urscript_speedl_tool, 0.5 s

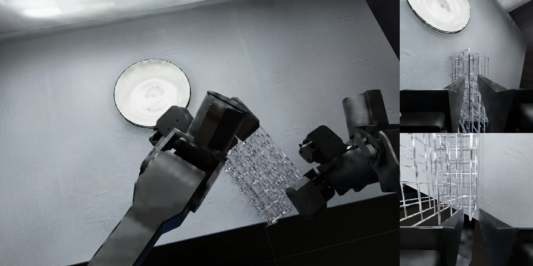R 219 658 151, -23 97 5, 80 16 58, 21. L 25 593 217, 18 82 55, 70 -50 51, 20. Camera 753, 0 93 36, 100 0 0

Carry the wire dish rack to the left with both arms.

speedl(in_tool([0.001, 0.000, 0.028, 0.00, 0.00, 0.00]), a=5) # right
rq_move(255) # right
speedl(in_tool([-0.001, 0.000, 0.029, 0.01, 0.00, 0.00]), a=5) # left
rq_move(255) # left
